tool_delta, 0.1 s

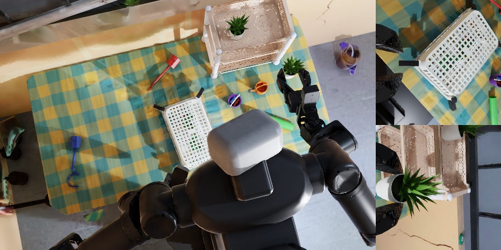R 346 1541 427, -13 45 88, 99 0 15, 49. L -28 1690 65, 19 88 43, 91 0 -42, 35. Camera 1798, 0 99 15, 100 0 0

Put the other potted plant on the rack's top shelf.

R568467494501503500457 L500500500500500500501
